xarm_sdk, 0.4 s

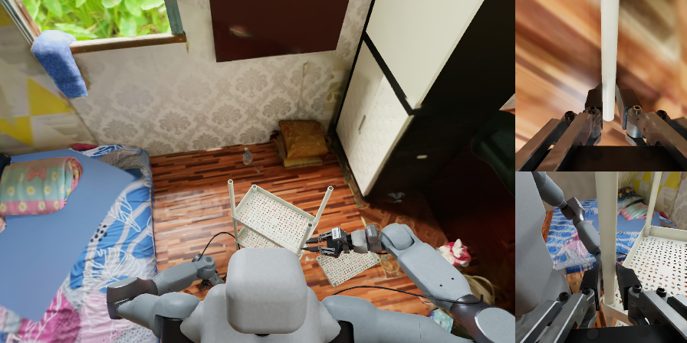R 248 -149 630, 4 94 -34, 100 -4 1, 19. L 263 231 17, 1 1 -100, -75 66 0, 15. Camera -101 27 1624, 55 -2 -84, 0 -100 2
right.set_servo_cartesian([247.7, -149.5, 630.1, 179.1, -70.0, 88.7])
right.set_gripper_position(158)
left.set_servo_cartesian([262.6, 230.9, 16.6, -179.9, 0.6, -131.4])
left.set_gripper_position(122)

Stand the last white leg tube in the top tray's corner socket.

right.set_servo_cartesian([247.7, -154.1, 632.2, 179.0, -70.0, 88.8])
right.set_gripper_position(231)
left.set_servo_cartesian([274.1, 246.4, 41.1, -178.7, -3.0, -129.7])
left.set_gripper_position(0)
